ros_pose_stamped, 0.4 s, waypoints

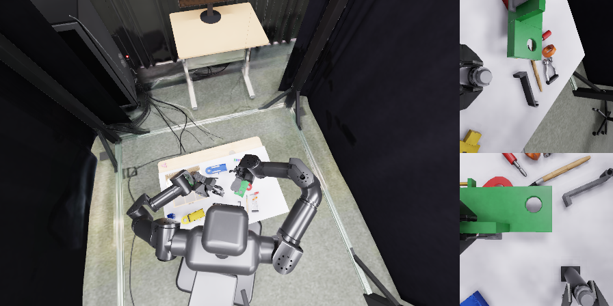R 377 -75 140, -1 0 -100, 34 94 -1, 12. L 280 50 106, -26 -74 -62, -94 34 0, 21. Camera 66 -6 1294, 38 2 -92, 8 -100 2
right_pose: {position: {x: 0.3771, y: -0.0750, z: 0.1402}, orientation: {x: -0.174, y: -0.985, z: 0.003, w: 0.005}}
right_gripper: {position: 0.0118}
left_pose: {position: {x: 0.2799, y: 0.0497, z: 0.1056}, orientation: {x: 0.518, y: -0.736, z: 0.253, w: 0.356}}
left_gripper: {position: 0.0213}

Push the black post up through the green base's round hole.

right_pose: {position: {x: 0.3771, y: -0.0749, z: 0.1401}, orientation: {x: -0.174, y: -0.985, z: 0.003, w: 0.005}}
right_gripper: {position: 0.0000}
left_pose: {position: {x: 0.2796, y: 0.0491, z: 0.1001}, orientation: {x: 0.517, y: -0.736, z: 0.253, w: 0.357}}
left_gripper: {position: 0.0000}
